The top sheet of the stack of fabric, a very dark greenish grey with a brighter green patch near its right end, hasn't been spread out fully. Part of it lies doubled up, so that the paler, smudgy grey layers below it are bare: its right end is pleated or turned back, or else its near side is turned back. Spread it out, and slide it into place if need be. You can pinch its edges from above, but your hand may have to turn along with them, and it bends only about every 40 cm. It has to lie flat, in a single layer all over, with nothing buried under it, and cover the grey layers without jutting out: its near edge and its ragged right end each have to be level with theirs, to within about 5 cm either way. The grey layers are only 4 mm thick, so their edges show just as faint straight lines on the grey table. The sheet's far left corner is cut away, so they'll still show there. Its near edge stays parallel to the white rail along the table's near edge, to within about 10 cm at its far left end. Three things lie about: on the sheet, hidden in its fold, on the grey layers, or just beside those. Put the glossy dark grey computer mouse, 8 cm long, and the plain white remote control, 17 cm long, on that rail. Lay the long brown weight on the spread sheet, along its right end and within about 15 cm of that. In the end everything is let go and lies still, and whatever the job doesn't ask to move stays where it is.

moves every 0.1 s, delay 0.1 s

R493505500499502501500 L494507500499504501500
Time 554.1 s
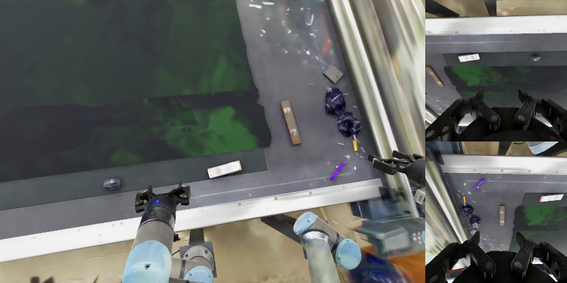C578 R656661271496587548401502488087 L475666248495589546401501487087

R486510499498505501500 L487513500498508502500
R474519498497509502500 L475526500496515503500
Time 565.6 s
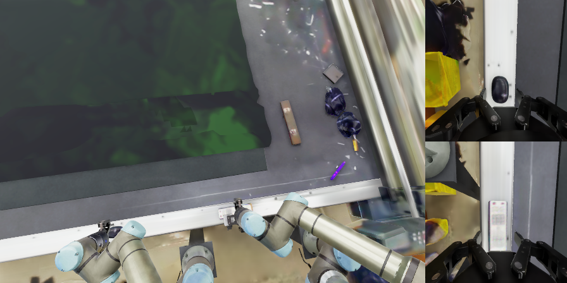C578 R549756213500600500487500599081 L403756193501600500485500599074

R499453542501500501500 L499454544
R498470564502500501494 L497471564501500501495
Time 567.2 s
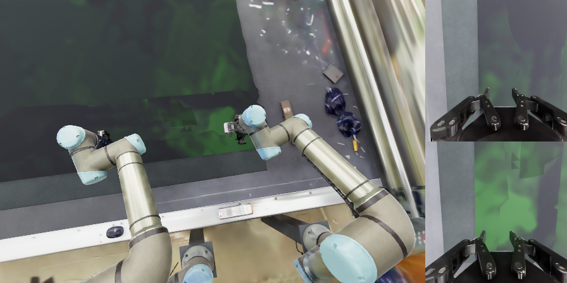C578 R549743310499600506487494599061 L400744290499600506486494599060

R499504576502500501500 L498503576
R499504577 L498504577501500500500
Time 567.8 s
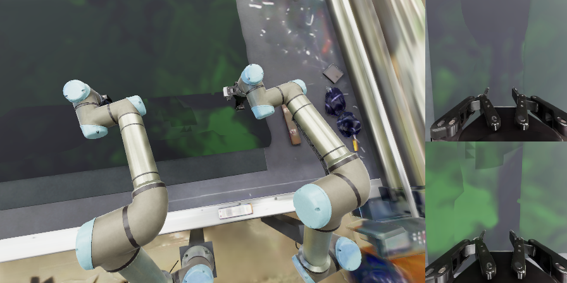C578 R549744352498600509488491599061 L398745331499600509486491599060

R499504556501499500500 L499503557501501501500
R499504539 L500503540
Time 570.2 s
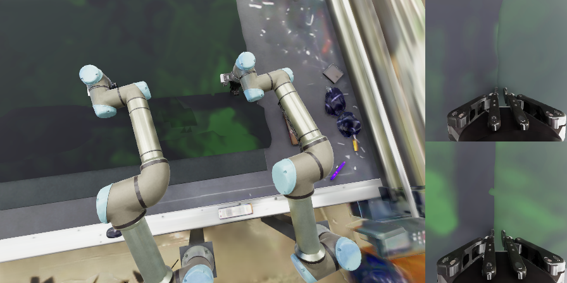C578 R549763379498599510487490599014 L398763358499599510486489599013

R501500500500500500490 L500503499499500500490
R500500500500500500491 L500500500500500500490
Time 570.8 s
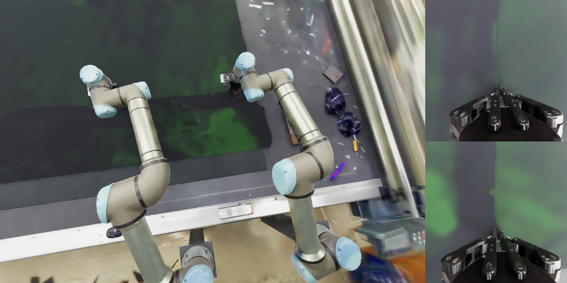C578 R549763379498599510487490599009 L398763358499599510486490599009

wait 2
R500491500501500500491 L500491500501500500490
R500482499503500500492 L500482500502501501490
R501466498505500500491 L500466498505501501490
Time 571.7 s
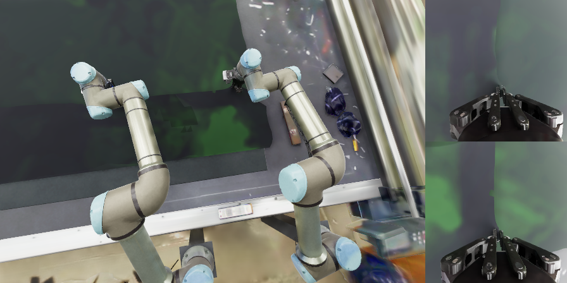C578 R549748378497599517487483598009 L398748357498599517487483598009

R502431478509500501491 L502431479508500502490
R504434472508500501491 L503434472507500501490
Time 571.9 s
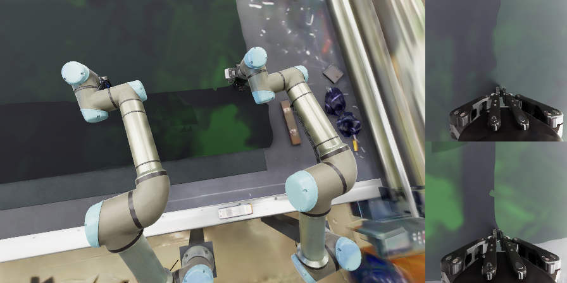C578 R550732373497597523487476596009 L399733353497597524487476596009

R504435469507500501492 L503435469507500501490
R505438463505500501491 L504438464506500501490
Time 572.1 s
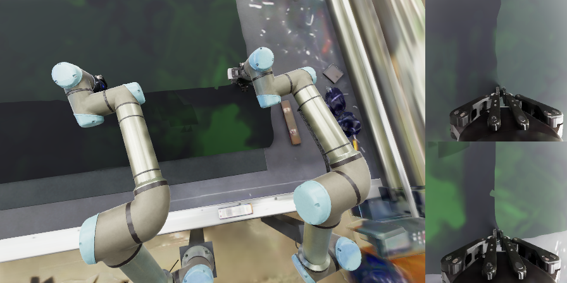C578 R550720368496596528488472595009 L400721348496596528487472595009

R505440460504500501491 L505440461505500501490
R506444455 L505443456503500501490
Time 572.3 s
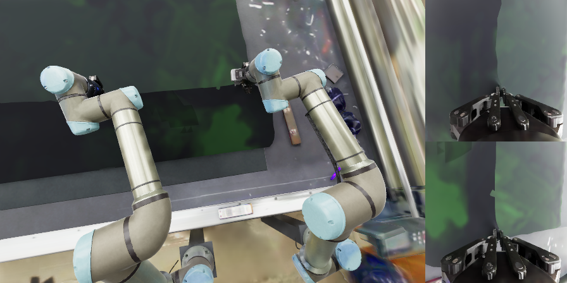C578 R551709362495595531488468594009 L401709342496595531487468594009

R507447452502500500492 L506446452
R508452447 L507451448
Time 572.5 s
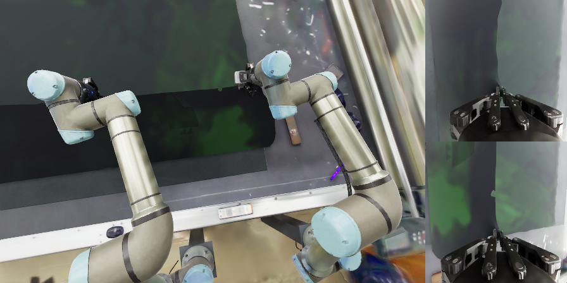C578 R552699354495594533488467594009 L402699333496594533487467593009

R508455444 L507454445
R509460440 L507459441
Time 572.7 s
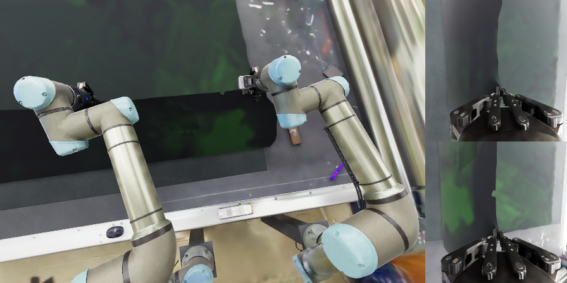C578 R553692347495594533488466593009 L403692327496594533487467593009

R509463438 L508462439
R510470435 L508468436
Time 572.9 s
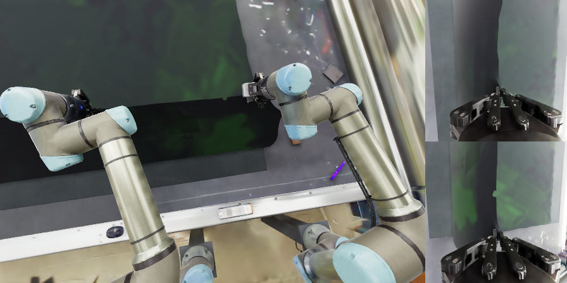C578 R555682333495594533488466593009 L404683313496594533487467593009

R510474434 L509472434
R510480431 L509479432
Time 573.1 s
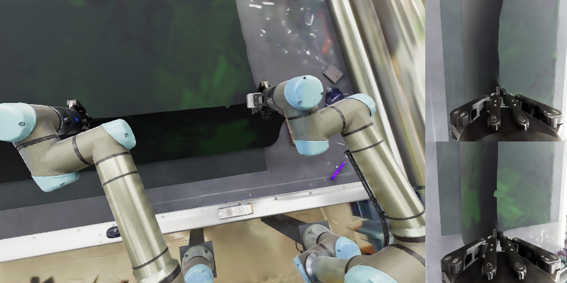C578 R557677322495594533488466593009 L406677301496594533487467593009

R510483430 L509483431
R511490429 L509489430
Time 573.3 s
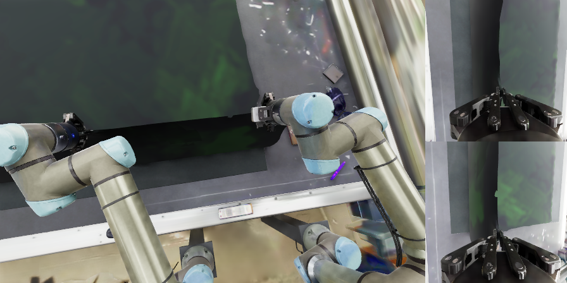C578 R558673309495594533488466593009 L407673289496594533487467593009

R511495429 L510493429
R511502428 L510501429
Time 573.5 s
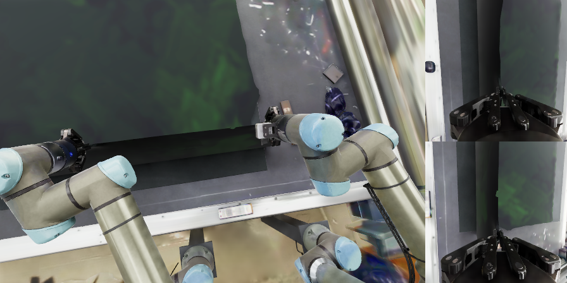C578 R560671296495594533488466593009 L409671276496594533487466593009

R511506428 L510505429
R511513429 L509512430
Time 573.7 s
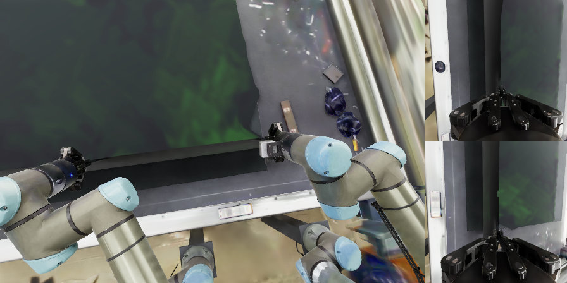C578 R562671283495594533488466593009 L411671263496594533487467593009

R511517431 L509515431
R510524433 L509522433
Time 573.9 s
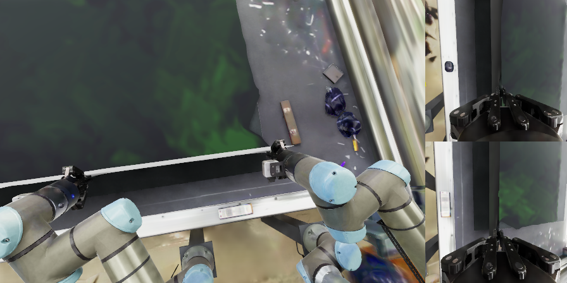C578 R563673270495594533488466593009 L413673250496594533487467593009

R510527434 L509526434
R509533437 L508532437
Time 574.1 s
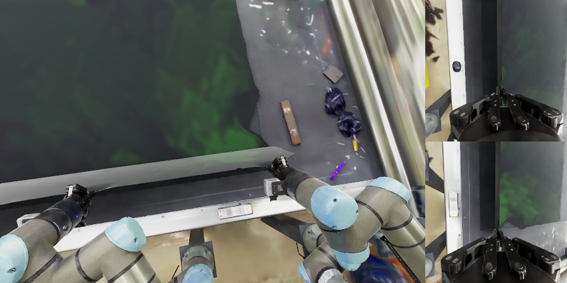C578 R565678258495594533488466593009 L414678238496594533487467593009

R509537439 L508536439
R509543442 L507542443
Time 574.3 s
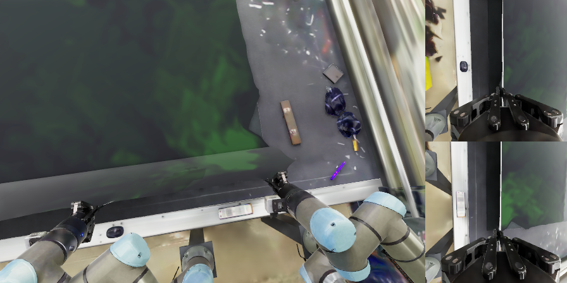C578 R566683247495594533488466593009 L416683226496594533487466593009

R509546444 L508545445
R508550449 L507549450
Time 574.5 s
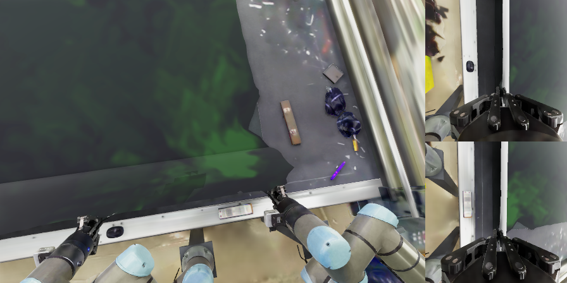C578 R568691236495594533488466593009 L417691216496594533487466593009

R507552453 L506551453
R506548462 L505548462
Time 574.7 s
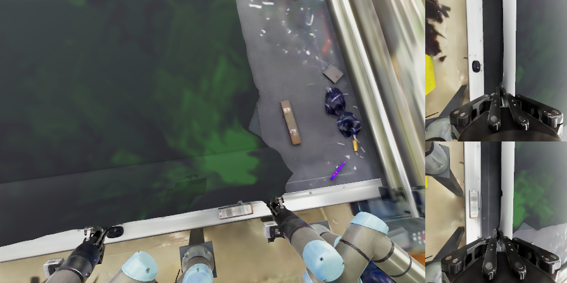C578 R569700227495594533488466593009 L418700207495594533487466593009

R505543468 L504543469
R503532479 L502532479
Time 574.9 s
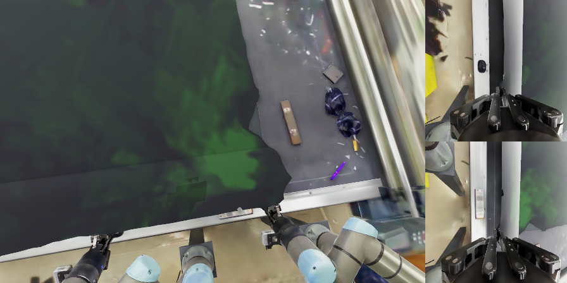C578 R570709220495594533488466593009 L419709200495594533487466593009

R502526485 L501525485
R501513493 L500512493
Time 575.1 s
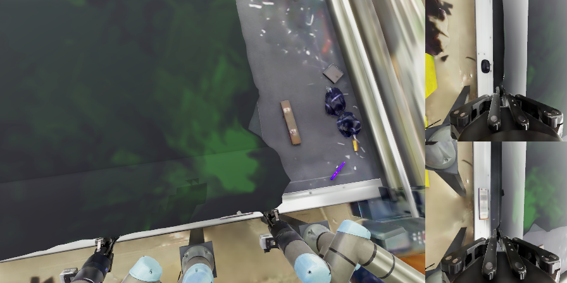C578 R570714217495594533488466593009 L420713197495594533487466593009

R501507497 L500506497
hold
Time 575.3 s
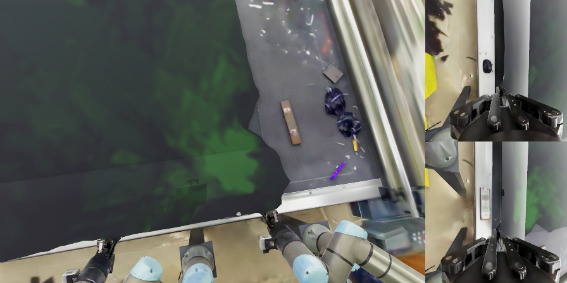C578 R571717215495594534488466593009 L420716195495594533487466593009

hold
R500508500 L500508501
